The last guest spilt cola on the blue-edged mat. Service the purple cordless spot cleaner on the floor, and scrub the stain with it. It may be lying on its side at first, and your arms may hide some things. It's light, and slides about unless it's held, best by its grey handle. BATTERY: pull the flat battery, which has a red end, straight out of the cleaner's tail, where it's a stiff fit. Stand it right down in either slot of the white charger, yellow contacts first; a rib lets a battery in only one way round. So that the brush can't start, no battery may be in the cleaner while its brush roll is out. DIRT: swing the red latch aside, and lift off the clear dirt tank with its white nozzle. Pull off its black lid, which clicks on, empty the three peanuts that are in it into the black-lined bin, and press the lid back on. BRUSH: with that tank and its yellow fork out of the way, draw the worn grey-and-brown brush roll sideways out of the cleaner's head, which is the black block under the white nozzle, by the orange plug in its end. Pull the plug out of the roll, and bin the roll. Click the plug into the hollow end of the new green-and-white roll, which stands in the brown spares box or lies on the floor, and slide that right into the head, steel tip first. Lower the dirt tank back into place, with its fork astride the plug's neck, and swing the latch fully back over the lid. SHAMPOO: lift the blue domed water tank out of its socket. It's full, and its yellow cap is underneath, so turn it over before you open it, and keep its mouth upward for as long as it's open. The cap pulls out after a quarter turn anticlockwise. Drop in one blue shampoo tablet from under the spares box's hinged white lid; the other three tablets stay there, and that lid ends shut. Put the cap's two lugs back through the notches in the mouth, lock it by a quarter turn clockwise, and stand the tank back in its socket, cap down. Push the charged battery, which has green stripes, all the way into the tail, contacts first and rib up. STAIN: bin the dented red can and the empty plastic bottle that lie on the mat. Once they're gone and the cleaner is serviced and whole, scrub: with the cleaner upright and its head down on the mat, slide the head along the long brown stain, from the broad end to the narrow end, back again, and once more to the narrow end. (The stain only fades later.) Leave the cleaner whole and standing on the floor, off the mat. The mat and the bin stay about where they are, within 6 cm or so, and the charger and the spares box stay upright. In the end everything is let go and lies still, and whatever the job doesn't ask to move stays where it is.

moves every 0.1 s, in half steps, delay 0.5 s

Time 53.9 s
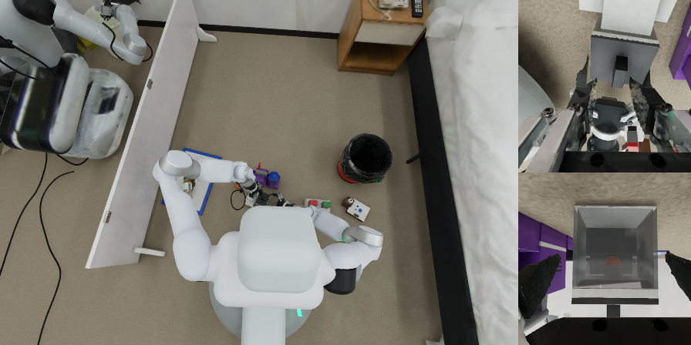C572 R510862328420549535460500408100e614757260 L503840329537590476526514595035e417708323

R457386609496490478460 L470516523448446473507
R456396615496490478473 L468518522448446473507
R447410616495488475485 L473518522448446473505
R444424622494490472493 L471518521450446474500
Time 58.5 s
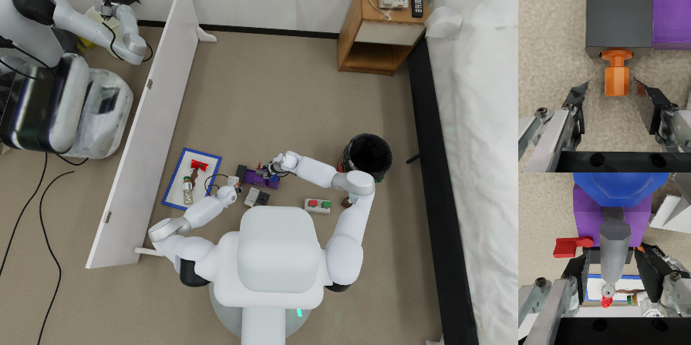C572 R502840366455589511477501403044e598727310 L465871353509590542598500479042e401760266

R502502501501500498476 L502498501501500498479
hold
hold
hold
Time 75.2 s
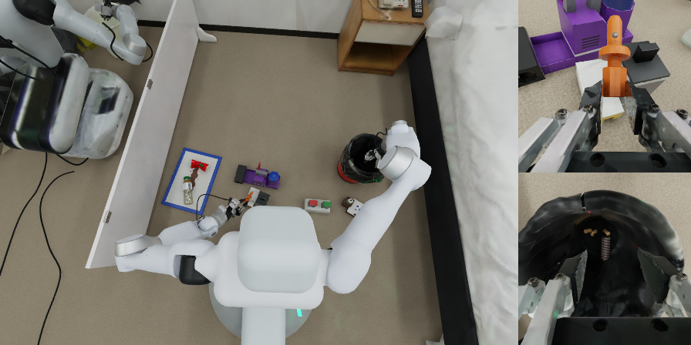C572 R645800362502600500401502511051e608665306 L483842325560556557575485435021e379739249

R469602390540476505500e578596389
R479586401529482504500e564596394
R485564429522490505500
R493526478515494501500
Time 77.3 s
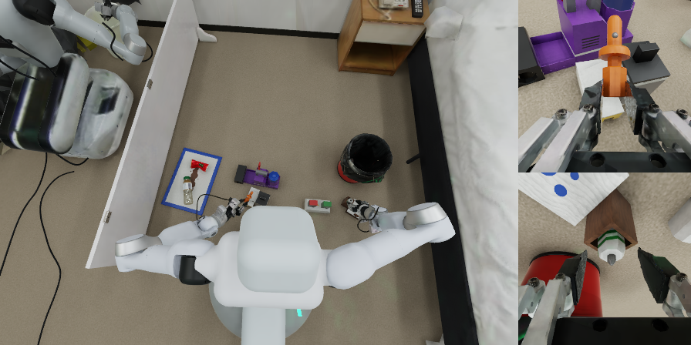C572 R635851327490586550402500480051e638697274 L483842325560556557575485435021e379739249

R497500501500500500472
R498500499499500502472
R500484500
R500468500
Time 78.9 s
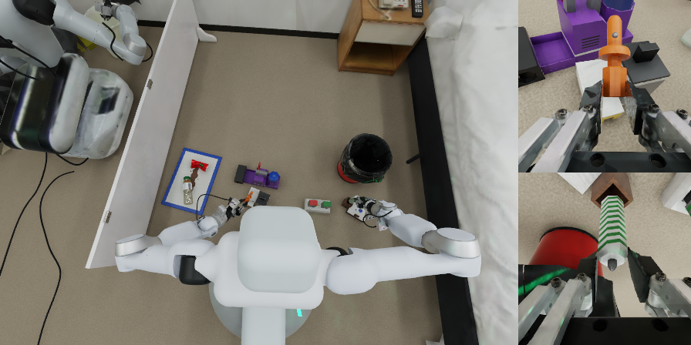C572 R635831328491586549402501480029e644685250 L483842325560556557575485435021e379739249

hold
hold
R465492507494500508490 L523480503505504498490
R430482513490500515490 L547460504511508497490
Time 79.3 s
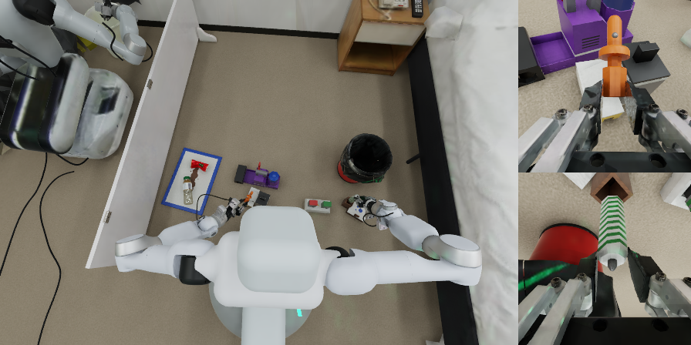C572 R635830328491586550402501480029e645687245 L483842325560556557575485435021e379739249

R397468530488500523490 L580450507514512494490
R383464530484500526490 L596452507517514493490
R378462531484500526490e493486544 L605466509520516492490
R377466529484500526490e491490547 L605484509521516495490
R376466526484500526490 L603508510521516495490e563572505
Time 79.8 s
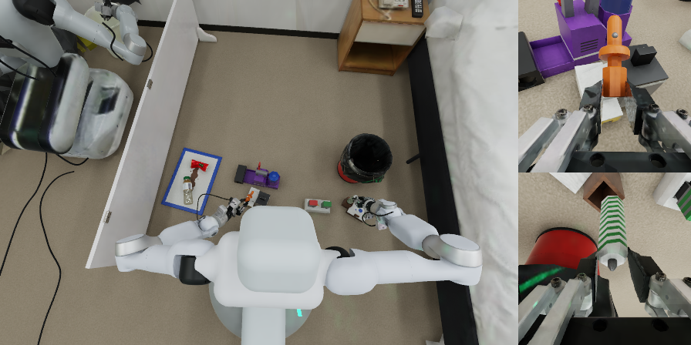C572 R631830328488587547402496481029e644686246 L486839326561554557574487434021e380740250

R378466527485498524490 L600524511519516494490e573574506
R379466525485498524490 L571536510513510496490
R379468525483500525490 L547536509512508499490
R379468525483500525490e481508558 L521524502506504501490
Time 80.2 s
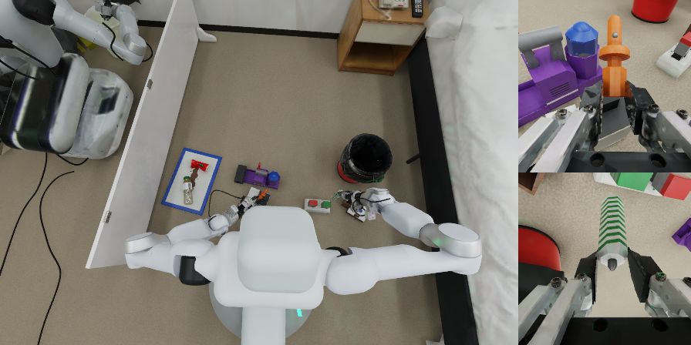C572 R608823334472589537404477484029e643683254 L506831327570543557565494425021e385748252

R381468526485498524490e481516553 L504510500
R383468530484500526490
R382468529484500528490
R417488516489500517490
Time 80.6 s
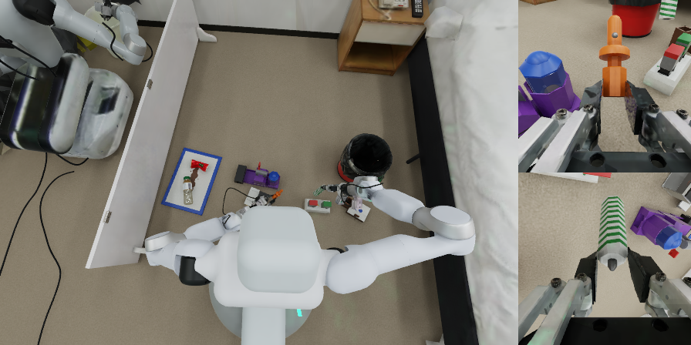C572 R583816339456586527410457489029e640680267 L524834329577533555557501418021e397760254

R450510501494500508490
R474518493e496520512
R484514496e501516503
R494508499
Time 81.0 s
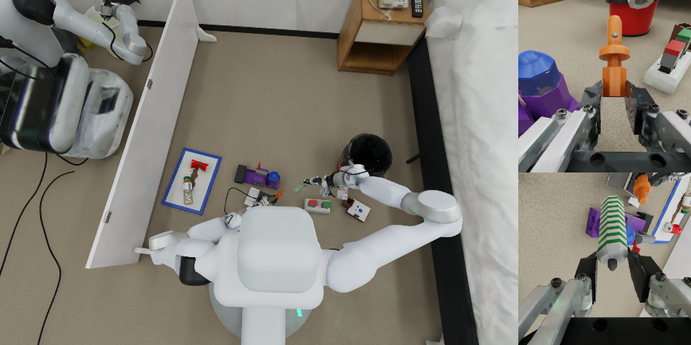C572 R558808343440578517420440495029e635682279 L526836329577533554557503418021e400762255

R497504501
hold
hold
hold
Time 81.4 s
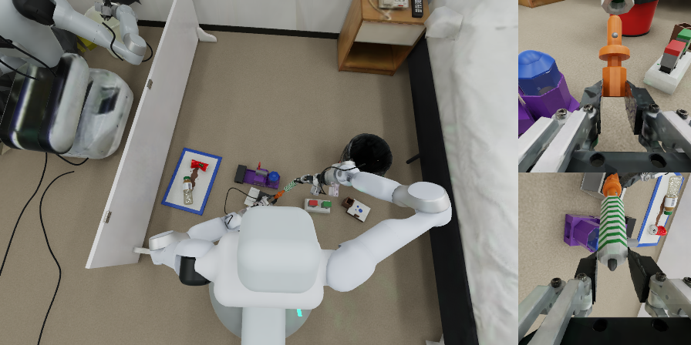C572 R547809343435575513424435498029e632684286 L526836330577532554557503418021e400762255

R495504504
R494508503499498502490
R493510501
R494512499
R491512495
R491510495
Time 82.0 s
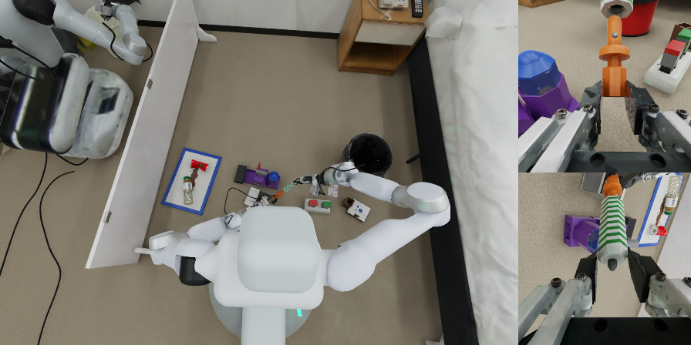C572 R547810343435575513424435498029e632685286 L526836330577532554557503418021e400762255

R490512493
R487514491
R492510494 L504498500
R496504498 L503498499
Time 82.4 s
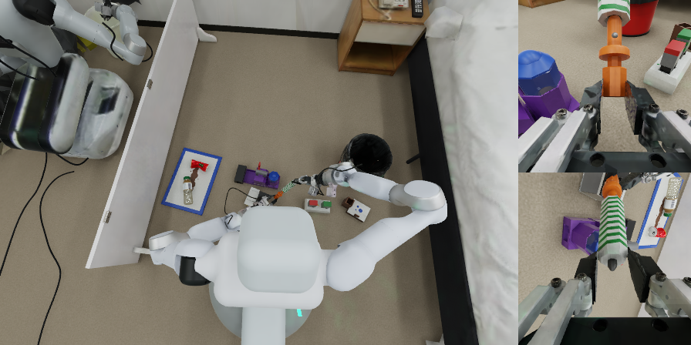C572 R545812343435575512425434498029e631687288 L526836330577532554557503418021e400762255

hold
hold
hold
hold
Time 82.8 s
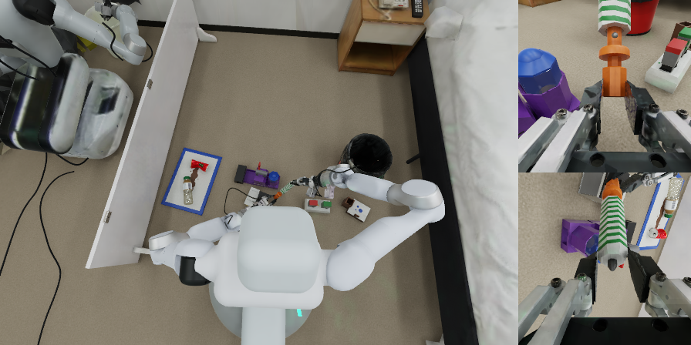C572 R543814342435575513425434498029e630688289 L526837330577533554557503418021e400762255

R495508497
R489514494
R489514494
R490512493 L504494500
R492512494 L504496500
R492512494
R492512494 L503498499
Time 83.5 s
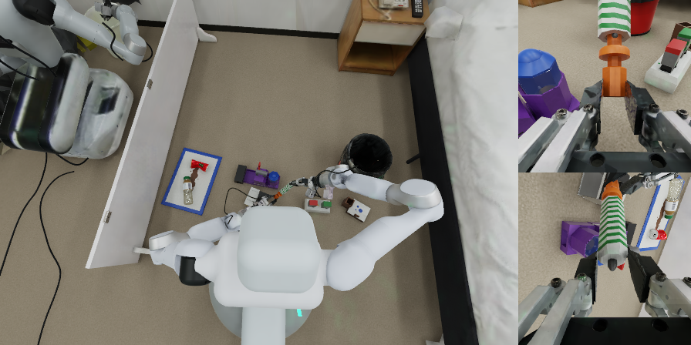C572 R542815341435575512425434498029e630689290 L525837330577533554557503418021e400762255

R492510494 L504494500
R494508495 L506490501
R497504494 L509488500
R497504494 L511488501
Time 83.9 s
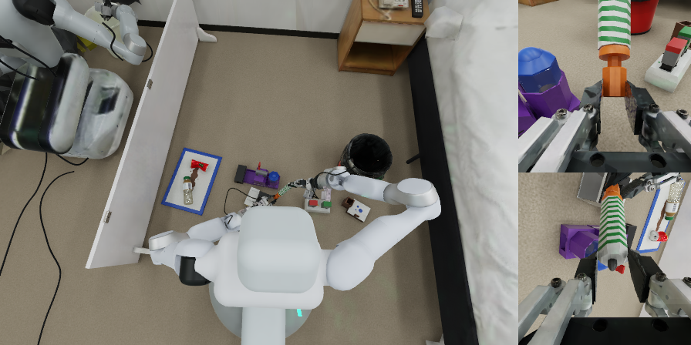C572 R540818340434574513425434498029e629690291 L525837330577533554557503418021e400762255

R498502495 L511488501
R498502495 L511488501
R498502495 L511488501
R498502495 L511486501
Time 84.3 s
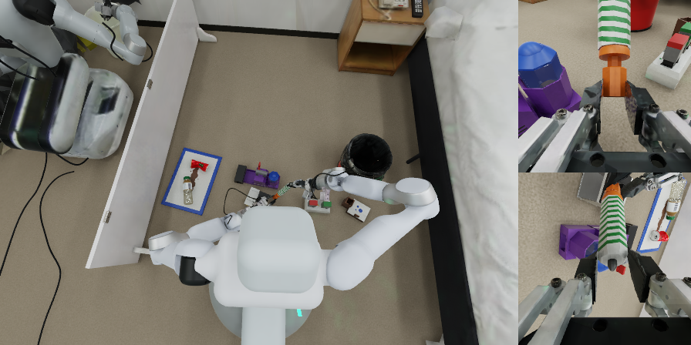C572 R539819340435575513425434498029e628691292 L524838329577534554557503418021e400762255

R498502495 L511488501
R498502495 L509488500
R498502495 L509488500
R498502495 L509488500
R498502495 L509488500
R498502495 L509488500
R498502495 L509488500
R498502495 L509490500
R498502495 L509490500
R498502495 L509488500
R495508493499500502490 L509488500
R490512493 L509490500
R491512491 L509488500
R490514488497500501490 L512486499
R489516487 L512486499
R489514486 L513484500
R491508486 L515480501503502495490
R492506485 L516478499503502495490
R492506485 L516478499503502495490
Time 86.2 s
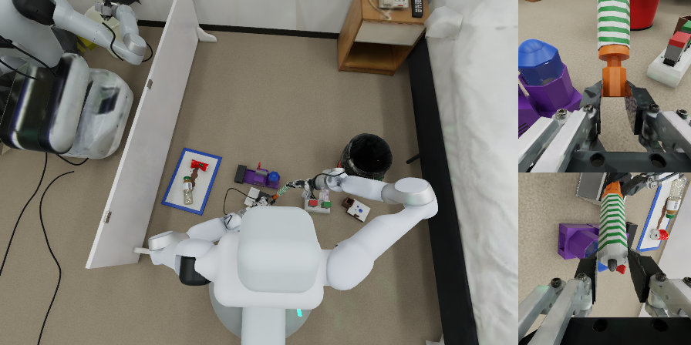C572 R539820341434574514425434498029e628692293 L524839330576535555557503418021e400762254

R492506485 L515480501503502495490
R492506485 L515478501503502495490
R492506485 L515478501503502495490
R492506485 L515478501503502495490
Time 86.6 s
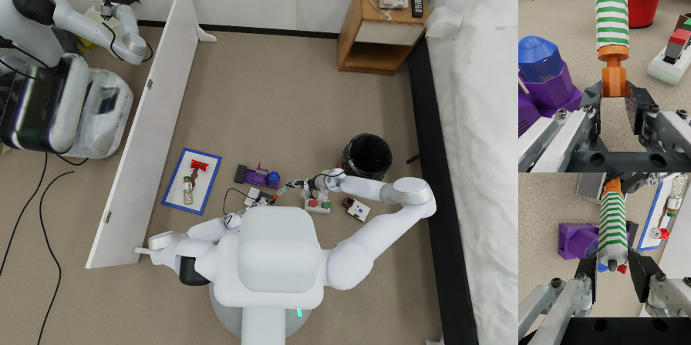C572 R538821341434574515425433499029e627693293 L523840329576535555557503418021e400762254

R492506485 L515478501503502495490
R492506485 L515478501503502495490
R492506485 L515478501503502495490
R492506485 L515478501503502495490
R492506485 L515478501503502495490
R492506485 L515478501503502495490
R489510486497500501490 L515478501503502495490
R488516485 L515478501503502495490
R489514483 L518478500503502495490
R489516483499498502490 L520476501503502495490
R486518484499500502490 L520474501504502493490
R487516482 L522472500504504493490
R490510481 L524470501504504493490
R490508479 L524468501504504493490
R490508479 L523468503505502491490
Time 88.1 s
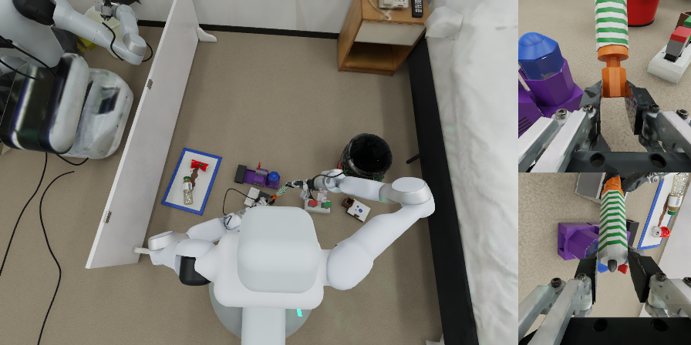C572 R537822342434573516426433500029e627694294 L523841329575536555558503418021e399762254

R490508479 L523468503505502491490
R490508479 L523468503504502493490
R490508479 L523468503504502493490
R490508479 L523468503504502493490
